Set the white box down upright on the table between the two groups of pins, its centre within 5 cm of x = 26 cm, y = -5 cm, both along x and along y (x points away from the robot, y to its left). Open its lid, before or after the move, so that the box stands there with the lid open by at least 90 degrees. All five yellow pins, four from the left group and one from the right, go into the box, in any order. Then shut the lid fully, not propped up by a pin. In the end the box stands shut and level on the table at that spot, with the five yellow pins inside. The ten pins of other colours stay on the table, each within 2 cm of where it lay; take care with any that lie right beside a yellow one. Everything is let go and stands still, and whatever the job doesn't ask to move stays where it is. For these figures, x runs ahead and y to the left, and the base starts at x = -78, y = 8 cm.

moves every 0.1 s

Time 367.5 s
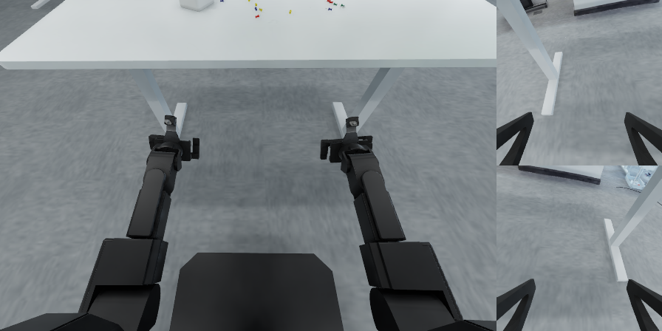C559 R576625352511551586599483498099e582604234 L440625353491551586599515501099e433604235

R500480495496496499500 L498480496496504501500
R498458491493492499500 L494457493493508502500
R502433491496490498500 L487433493496510504500
R502429490496489498500 L484428492496510505500
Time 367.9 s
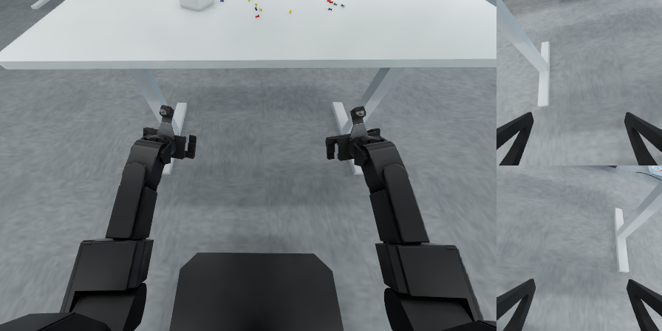C559 R574615346501565576598484512099e589601235 L442615347503565576598513485099e426602236

R500427493497489498500 L486426495497510504500
R500424495498489497500 L487425495497510504500
R500426494497489498500 L486429493497509505500
R501430492496490498500 L487430493497509505500
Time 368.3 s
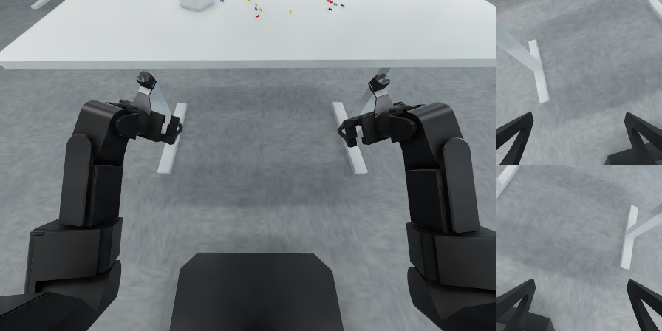C559 R573592340490575565594487531099e601593243 L441592342514575565594511467099e412593245

R502431492497490497500 L488431492496510505500e455463532
R500431492497489497500e578426534 L487431493496509505500e419426529
R500435490495489496500e595394531 L486435491495510508500
R507439485494488489500 L484440487494511511500
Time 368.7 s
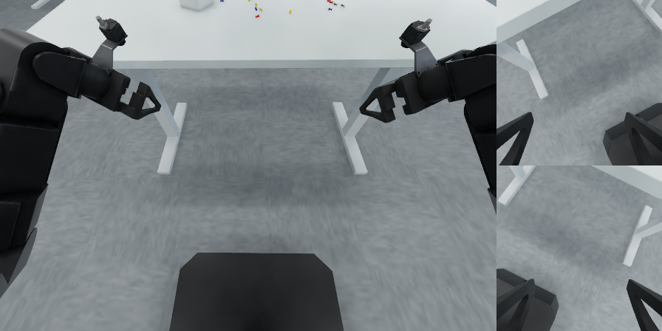C559 R574567335481582554589491545099e626565254 L438567337523582553587507452099e387567255

R499439486494488494500 L490441489494511507500e448399514
R492443485493486496500e531406516 L491443488493511507500e462402508
R504442487494489494500e525405507 L483441489493508507500
R507441489494491495500 L486441491493508505500
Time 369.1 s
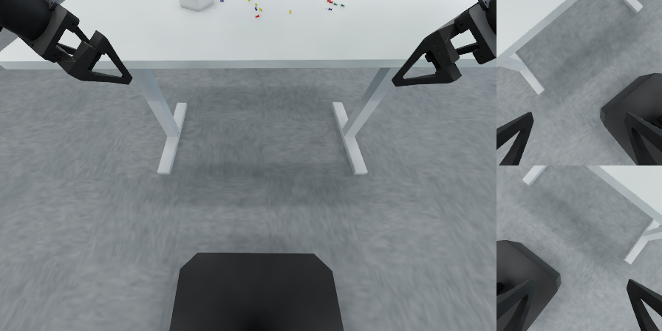C559 R570545327474589538578496563099e639529260 L440545330529589536575502434099e373531259

R503444490492491496500 L485444493493507505500e491413493
R503444491491492497500e500417494 L480442493493506505500
R509463499497498497500 L481463498496501504500
R510485504501503499500 L483485506500495503500
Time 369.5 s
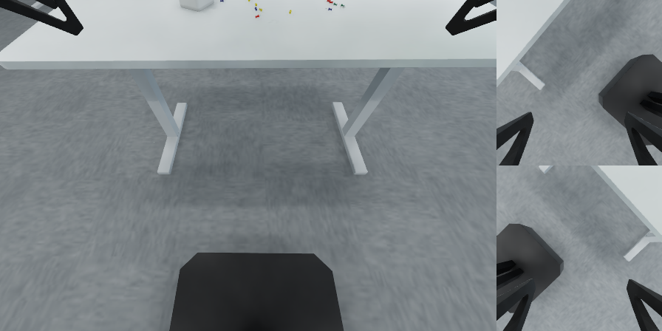C559 R569526324474592528570498571099e639504260 L438527327528592526567501426099e372505258

R505505501 L489503503498496500500
R503505500 L491500502
R502504500 L491498502
R502504500 L492499502
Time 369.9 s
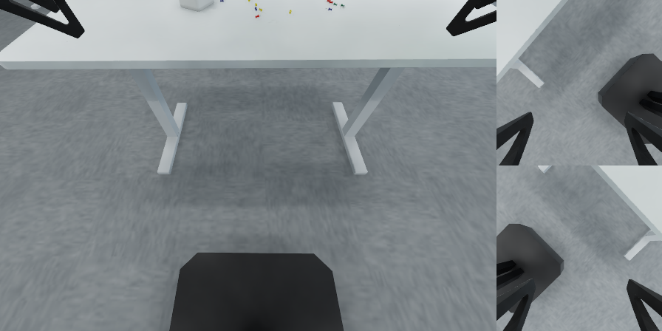C559 R570527324474592528571499571099e639504259 L437528327527593525568500426099e372504258

R502504500 L492499502
R502503500 L494499501
R501502501 L496499501
hold
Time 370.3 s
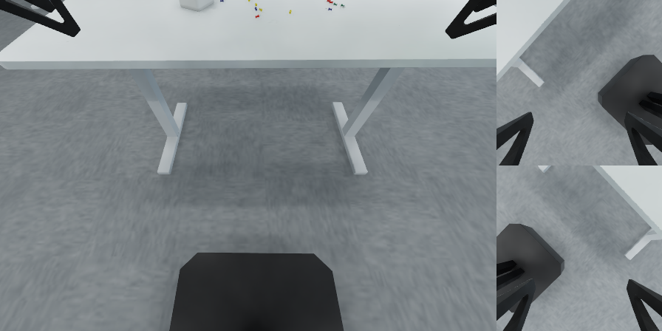C559 R570527324474593527571499570099e640505259 L435528327527593526569500428099e372504257

hold
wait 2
B505500501
B510499501
B515499500
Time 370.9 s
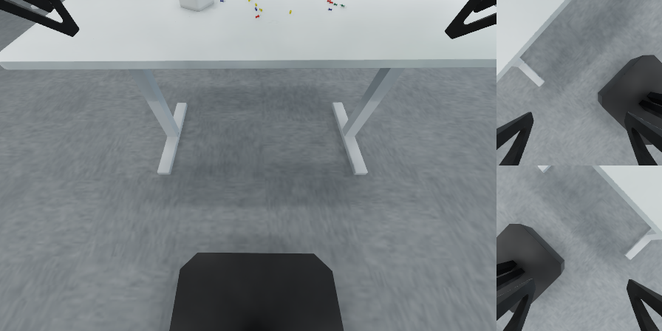C559 R570528324474593527571500570099e640505260 L435528328527593526569500428099e372504258

B518498500
B520498501
B520497500
B520497500
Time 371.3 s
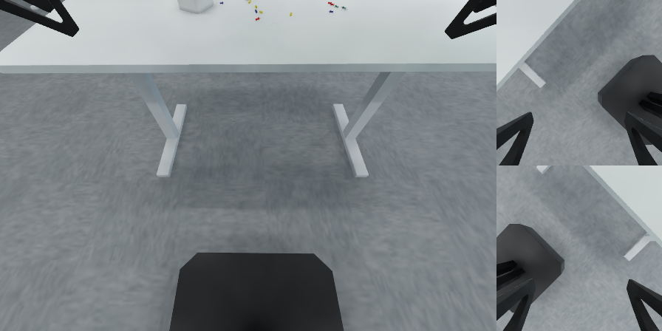C559 R570531322474593528572500569099e639508256 L435531328528593525568500427099e371508259

B520497500
B520497500
B520496500
B520496500
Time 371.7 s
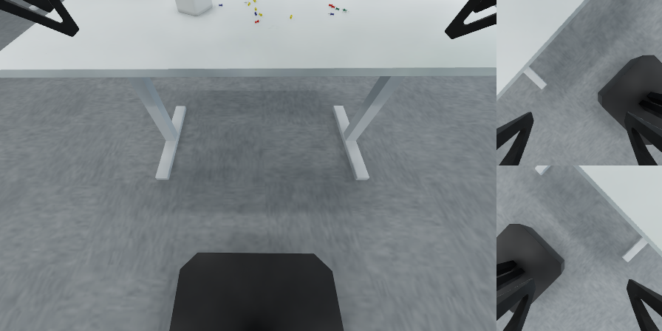C559 R567530323474593527572500569099e635507257 L431530328527593526569500427099e367506259

B520496500
B520496500
B520497500
B520497500
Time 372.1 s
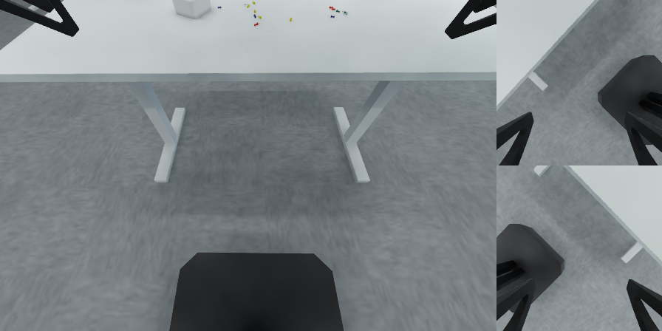C559 R570530325474593527571500570099e639507260 L434530329527593526569500428099e371507258

B520497500
B520497500
B520496500
B520496500
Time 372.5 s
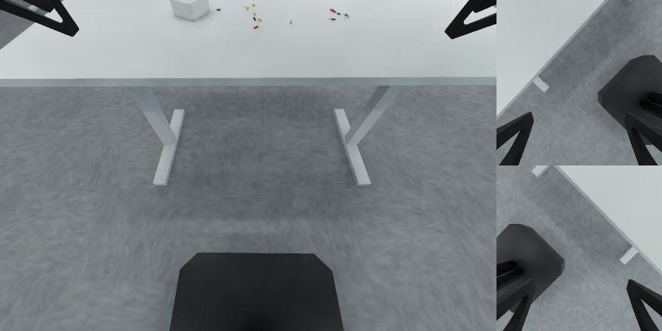C559 R570528325474593527572500570099e639505259 L435529330527593526569500427099e371505260

B520496500
B520497500
B520497500
B520497500
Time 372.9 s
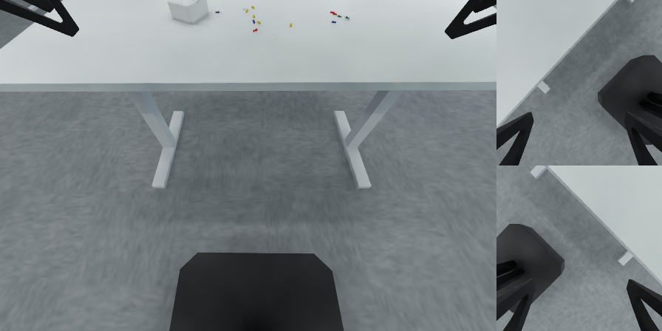C559 R571528323474593527572500570099e640505257 L435528327527593526569500428099e372504257

B520497500
B520496500
B520496500
B520496500
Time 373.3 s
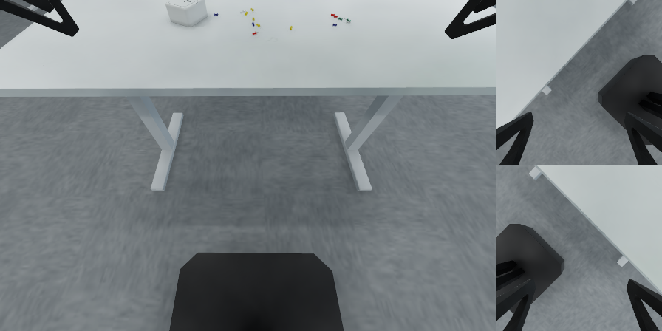C559 R571529325474593527572500570099e640507259 L436530329527593526569500428099e372506259

B520497500
B520497500
B520497500
B520497500
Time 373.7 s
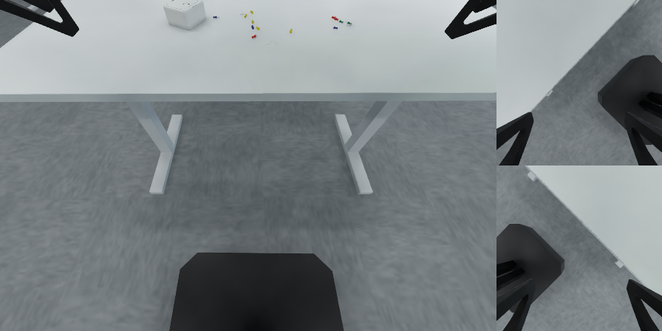C560 R570529322474593527571500570099e639506257 L435530326527593526569500428099e371506255

B520496500
B520496500
B520496500
B520496500
